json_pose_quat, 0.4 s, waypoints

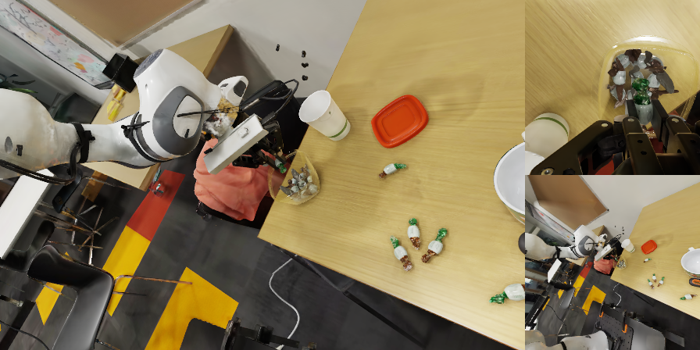R 561 26 120, -1 2 -100, -55 83 2, 19. Camera 229 -514 604, 37 71 -60, 26 -70 -67
{"arm": {"position": [0.561, 0.026, 0.120], "rotation": [0.003, 0.288, -0.958, -0.009], "gripper": 0.019}}

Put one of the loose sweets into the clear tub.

{"arm": {"position": [0.556, 0.037, 0.114], "rotation": [0.002, 0.277, -0.961, 0.000], "gripper": 0.000}}
